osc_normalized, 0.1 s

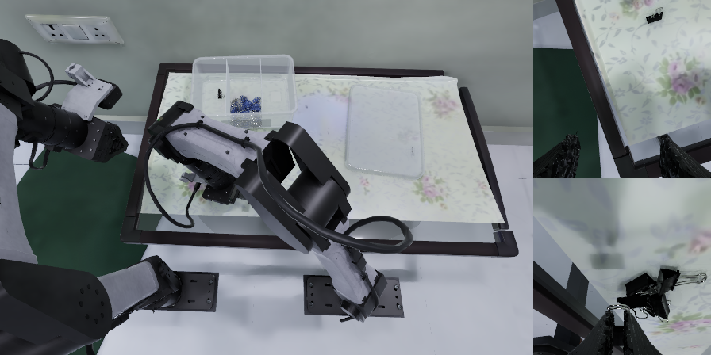R 208 46 58, -11 -41 -91, 95 -32 2, 9. L 259 290 203, 33 -13 -94, -35 -94 1, 52. Camera 6 -13 662, 38 1 -93, 3 -100 0

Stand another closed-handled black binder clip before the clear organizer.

[0.052, -0.019, 0.009, 0.079, -0.042, -0.062, 0.90, 0.000, 0.000, 0.000, 0.000, 0.000, 0.000, -0.12]
